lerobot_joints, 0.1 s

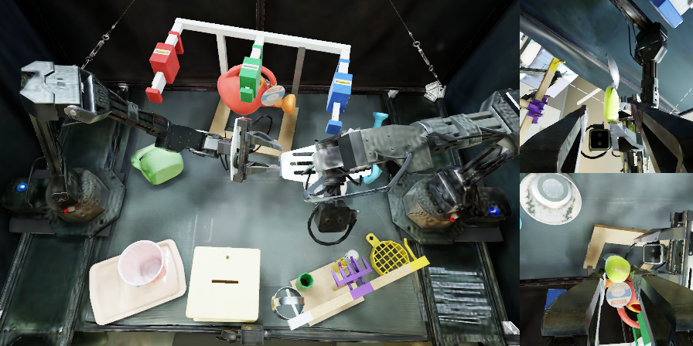R joints 17 -1 -8 -21 97 -79, -24 -102 288, 34 12 -93, -10 99 9, 20. L joints 19 19 34 -144 71 26, 38 -47 214, -28 -94 20, 70 -6 71, 37. Camera -317 -1 840, 45 -1 -89, 2 -100 2
{"right_j1.pos": 16.6, "right_j2.pos": -1.0, "right_j3.pos": -8.2, "right_j4.pos": -21.2, "right_j5.pos": 96.9, "right_j6.pos": -79.4, "right_grip.pos": 33, "left_j1.pos": 19.1, "left_j2.pos": 19.3, "left_j3.pos": 34.5, "left_j4.pos": -144.1, "left_j5.pos": 71.0, "left_j6.pos": 26.0, "left_grip.pos": 60}

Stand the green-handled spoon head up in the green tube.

{"right_j1.pos": 16.6, "right_j2.pos": -1.0, "right_j3.pos": -8.2, "right_j4.pos": -21.2, "right_j5.pos": 96.9, "right_j6.pos": -79.4, "right_grip.pos": 0, "left_j1.pos": 17.9, "left_j2.pos": 18.2, "left_j3.pos": 30.3, "left_j4.pos": -141.4, "left_j5.pos": 66.2, "left_j6.pos": 21.9, "left_grip.pos": 62}
